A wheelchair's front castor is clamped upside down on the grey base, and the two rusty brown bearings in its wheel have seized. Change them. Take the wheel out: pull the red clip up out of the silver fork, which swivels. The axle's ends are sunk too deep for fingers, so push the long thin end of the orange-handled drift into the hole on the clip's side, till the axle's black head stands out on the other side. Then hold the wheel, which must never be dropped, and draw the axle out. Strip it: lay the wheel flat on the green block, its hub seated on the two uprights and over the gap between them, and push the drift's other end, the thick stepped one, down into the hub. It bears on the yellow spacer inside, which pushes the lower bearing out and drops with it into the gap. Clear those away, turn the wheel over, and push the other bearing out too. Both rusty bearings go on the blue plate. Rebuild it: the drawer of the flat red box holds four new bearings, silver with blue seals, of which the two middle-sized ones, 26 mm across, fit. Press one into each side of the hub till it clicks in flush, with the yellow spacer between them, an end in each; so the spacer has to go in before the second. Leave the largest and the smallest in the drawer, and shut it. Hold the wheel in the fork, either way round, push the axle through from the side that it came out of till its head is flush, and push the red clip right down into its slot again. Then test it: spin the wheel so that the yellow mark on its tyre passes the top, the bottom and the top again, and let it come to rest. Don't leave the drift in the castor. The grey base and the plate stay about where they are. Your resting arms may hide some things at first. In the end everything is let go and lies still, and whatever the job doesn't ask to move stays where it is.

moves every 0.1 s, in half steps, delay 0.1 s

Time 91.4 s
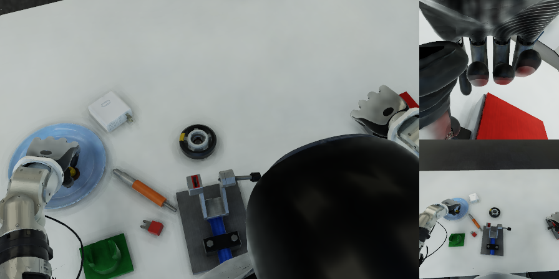C560 R574663351522597511545500410029e597617289 L439672335500600497499503600024e450628270

R518504497 L497498512506498500490
R514504496 L495500511
R514506496 L495498511
R514506496 L495500509
R514506496 L495494511
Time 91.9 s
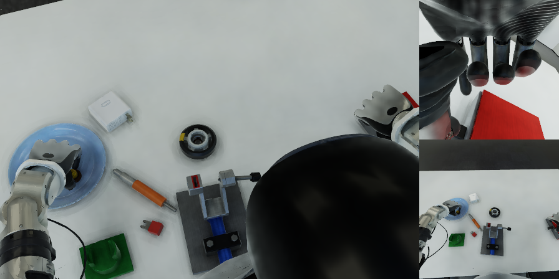C560 R575663351523597511543500410029e597617288 L440674336499600498499502600024e451628270

R509504498 L495492509
R506502500 L496492507
R504500499 L496492507
L496492507
L496492507
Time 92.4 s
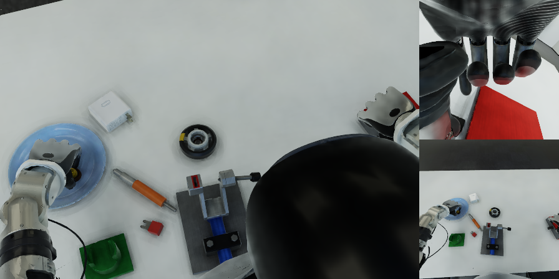C560 R577663351524597510542499409029e597617288 L439674336499600499499501600024e451628271

L498492506
L498492506
L499492504
L499494504
L499494504
L499496502
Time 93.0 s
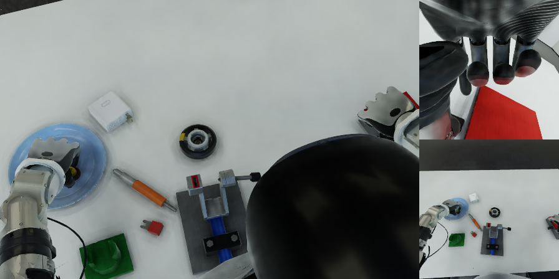C560 R577663351524597510542499409029e597617288 L439674337499600499499501600024e451628271

hold
hold
hold
hold
L498500499500500500506
L498498499
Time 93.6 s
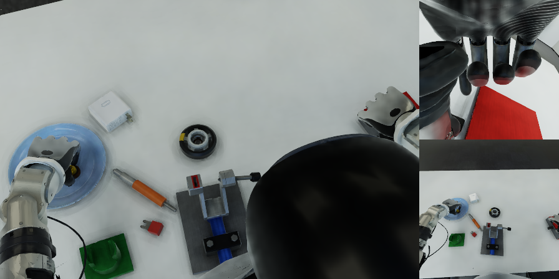C560 R577663351524597510543499409029e597617288 L439673337499600500499500600024e451628271

L499496498500500500514
L498496499500500500513
L500496500500500500506
hold
hold
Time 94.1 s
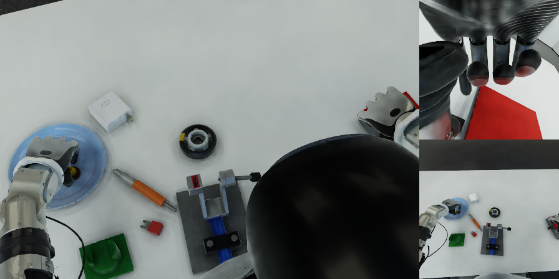C560 R577663351524597510543499409029e597617288 L439672337499600500499500600029e451628271

hold
hold
L500478500
L500456500
L509446505500504500500
L519448507500506500500
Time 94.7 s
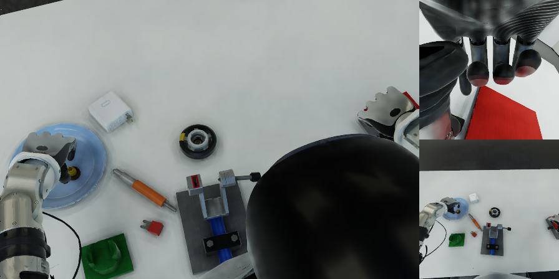C560 R577663351524597510543499409029e597617288 L439668337499600499499501600029e450627270

L546468513501514502500
L567482521505518505500
L580494525504522507500
L560502517502518509500
L560500517502520509520
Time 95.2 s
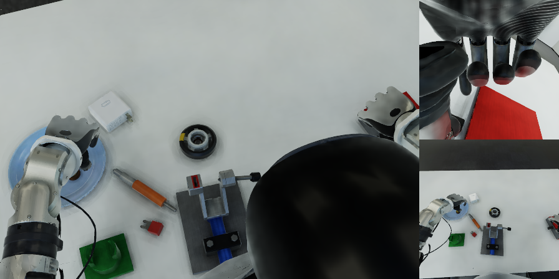C560 R577663351524597510543499409029e597617288 L450662340497600501510499600029e450627271

L567498521504524509520
L569500521504526509510
L569502521503526511523
L575502521501526511522
L577502522501526511510
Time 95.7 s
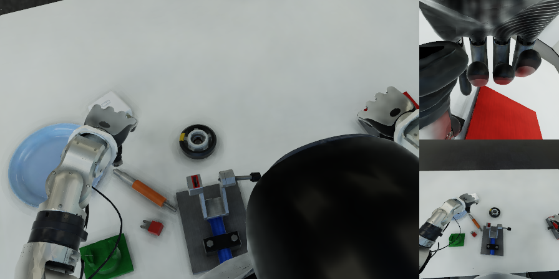C560 R577663351524597510543499409029e597617288 L464662344492600504527499596062e454629275

L575504521503526511516
L577506522503526511516
L575508521503526511508
L548506514502518509500
L539510509500514506500
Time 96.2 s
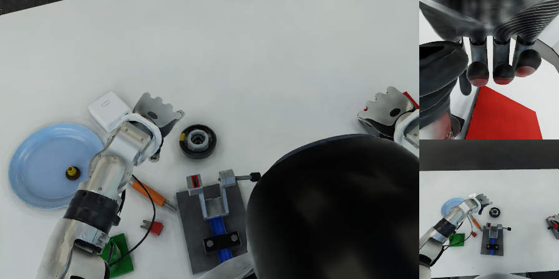C560 R577663351524597510543499409029e597617288 L481663349487599508544499590080e459630282

L539510511500512506500
L544508512503514505500
L535506510502512507500
L529506508503510505500
L525504507501510504500
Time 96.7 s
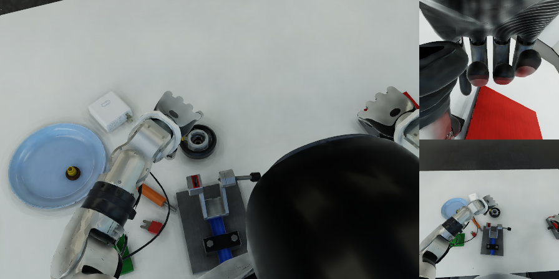C560 R577663351524597510543499409029e597617288 L488665351484598509551500586080e463631285

L523504506501508502500
L523502506501508502500
L523502506503508503500
L523502508503508505500
L519502505501506502500
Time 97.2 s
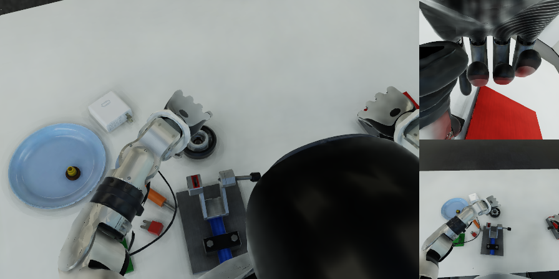C560 R577663351524597510543499409029e597617288 L491665352483598510554501584081e464631287

L513500504
L508498502
L510498503
L510498503
L506498502
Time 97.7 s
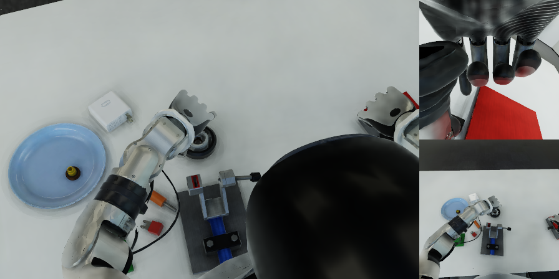C560 R577663351524597510543499409029e597617288 L493666352483598510555501583081e465631288

hold
hold
hold
L502512501
L502524501501502502500
L500526500
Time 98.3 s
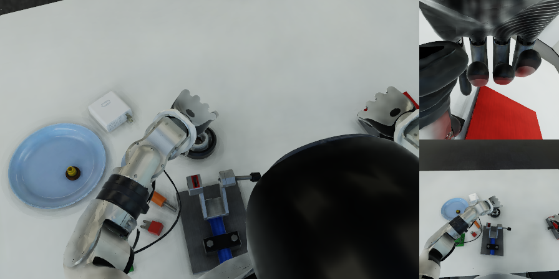C560 R577663351524597510543499409029e597617288 L494666352483598512557500582081e466631288

L497526497
L497524497
L497522497
L496520499
L497520497
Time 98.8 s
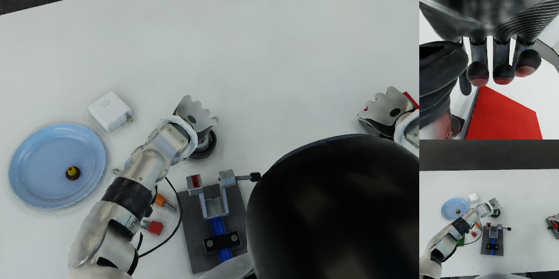C560 R577663351524597510543499409029e597617288 L494670353482598513557500582081e467632288

L497522497
L499516498
L499510498
L499506498498498499470
L499504498498498499470
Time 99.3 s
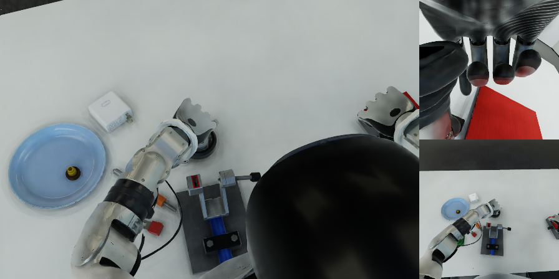C560 R577663351524597510543499409029e597617288 L494673353482597513557500582075e468632288

L497504495498498499484
L497504495498498499484
L497504497498498499484
L499504498
L497504497
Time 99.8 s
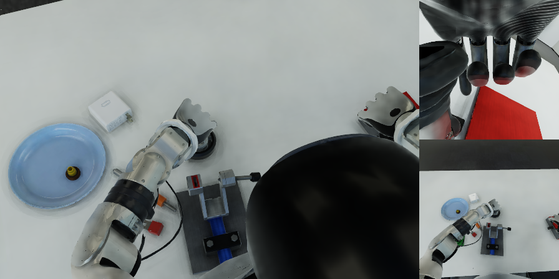C560 R577663351524597510543499409029e597617288 L494673353482598513557500582069e467632288

L497504497
L497502497
L499502498
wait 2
L499480498
L499458498
L492434485
L488414476506502493490
L478404454508504494490
L473402441508504494490
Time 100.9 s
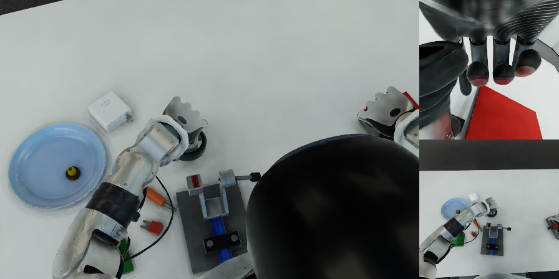C560 R577663351524597510543499409029e597617288 L488664347479597508555505583069e462631284

L472418438508504494490
L473436442508504494490
L476450452508504494490
L472462451508504494490
L469470448510504494490
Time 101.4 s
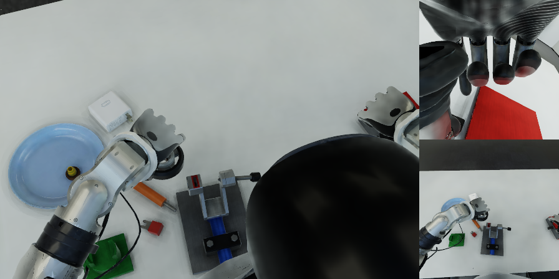C560 R577663351524597510543499409029e597617288 L479653332480598508555505583069e451628271

L469474448509502496490
L470476450509502496490
L467480449510502494490
L467482453509502496490
L467484455511504497490
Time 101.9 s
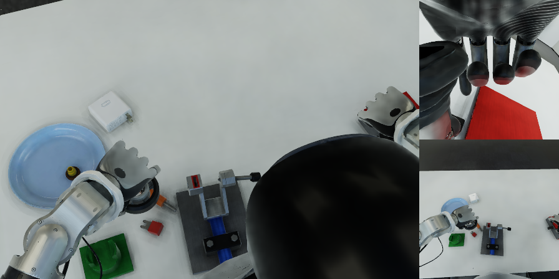C560 R577663351524597510543499409029e597617288 L470653317480598507555505583069e446622254

L465486453511504497490
L459492447511502497490
L474484474513502497490e509482453
L474488482513502499490e512494464
L471496479510502501490
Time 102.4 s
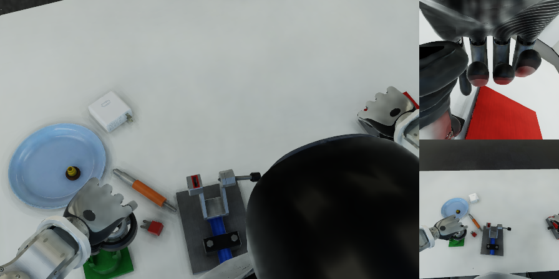C560 R577663351524597510543499409029e597617288 L463654305483598509556502583069e446614239

L466508467
L471502477508500500490
L480500488508498500490
L487506496506498500490
L491510502
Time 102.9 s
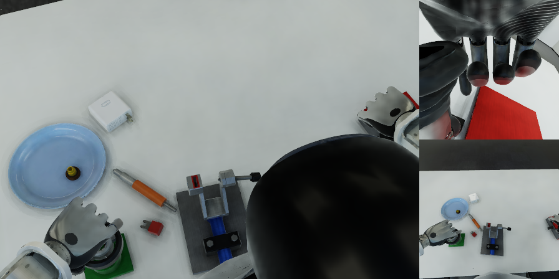C560 R577663351524597510543499409029e597617288 L458656298482598510557502582069e449614233

L494512500
L498514499
L499514502
L499512502
L497512503
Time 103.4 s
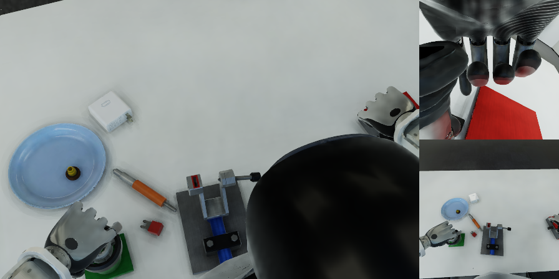C560 R577663351524597510543499409029e597617288 L457659298482598511557501582069e449615232

L497512503
L497508503
hold
L499498504
L499496504
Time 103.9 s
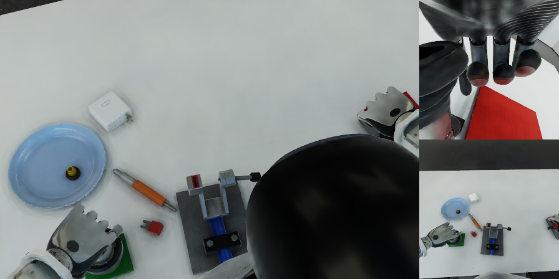C560 R577663351524597510543499409029e597617288 L457661298482598511557501582069e450617233

L499496504
L499498504
L499498502
hold
hold
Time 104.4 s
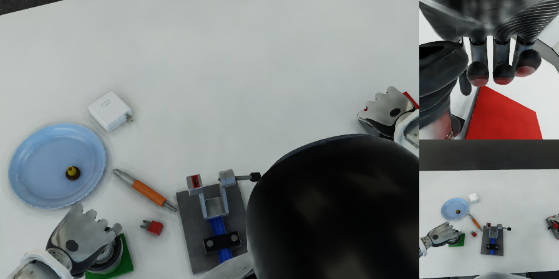C560 R577663351524597510543499409029e597617288 L457661298482598512556500583069e450617233

hold
L500498500500500500514
hold
L502498501500500500512
L502500499500502500507
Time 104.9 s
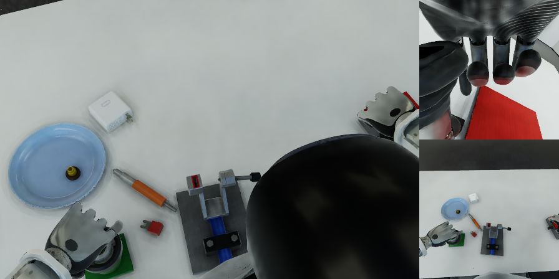C560 R577663351524597510543499409029e597617288 L457661299482598512556500583077e450617233

hold
hold
hold
hold
L498478499
L498454499
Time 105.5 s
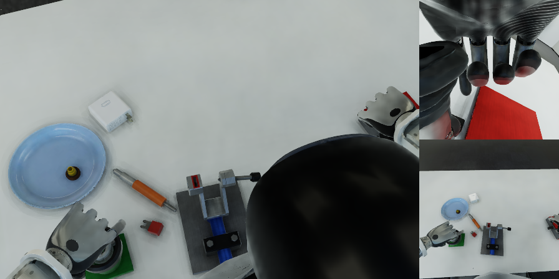C560 R577663351524597510543499409029e597617288 L457660298482598512556500583080e449616233

L515446521
L527452543
L540474559501498496487
L548496559495496495487
L537508539493496494494
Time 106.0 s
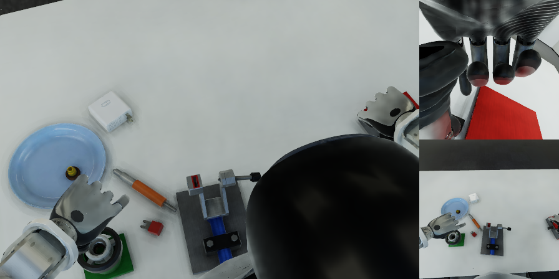C560 R577663351524597510543499409029e597617288 L461650307481597515557499582074e446614239

L534516534491496495479
L534516541493498496479
L541526555495498496481
L535542547492496498489
L522540533494496500500
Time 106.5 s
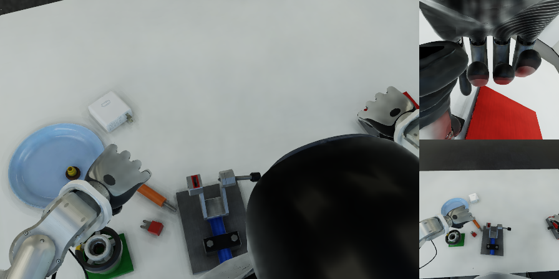C560 R577663351524597510543499409029e597617288 L470652318485598513556498583040e445622252

L512538522
L509536519
L511532522
L507526519
L508520517
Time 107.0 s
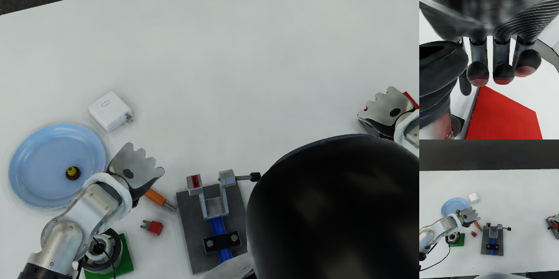C560 R577663351524597510543499409029e597617288 L474661323485598509555500584038e449628258

L506516514500500500500
L506512514
L506510514
L509510513
L509510513
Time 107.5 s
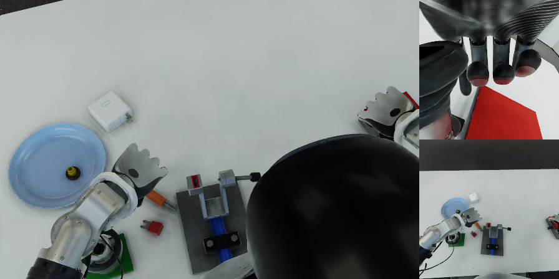C560 R577663351524597510543499409029e597617288 L474665325485599508554501584038e450630260

L506504510
L504498509
L504496509
L504494509
L504494507
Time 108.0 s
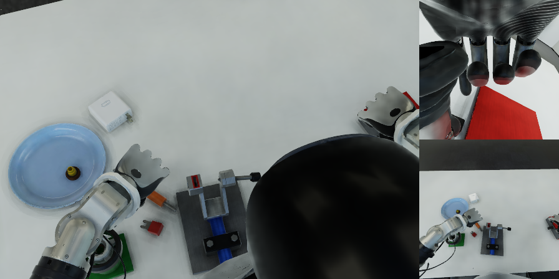C560 R577663351524597510543499409029e597617288 L475667325485599508554502584038e451631261

L504494507
L503496505
L503496503
hold
hold
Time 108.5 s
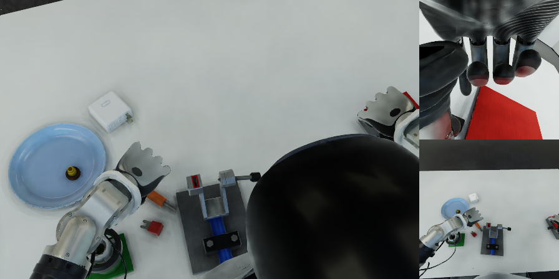C560 R577663351524597510543499409029e597617288 L475666326485598509555501584038e451631261

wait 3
L500516500
L498528499
L496534499
L497526497
L499522498
L499520498
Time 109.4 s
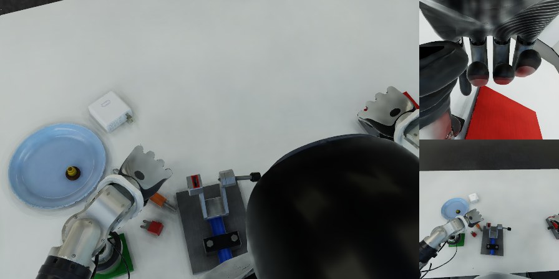C560 R577663351524597510543499410029e597617288 L476670327485598510555500583038e452633261

L497520497
L497520495
L497520495
L499518496
L499516498498500499487
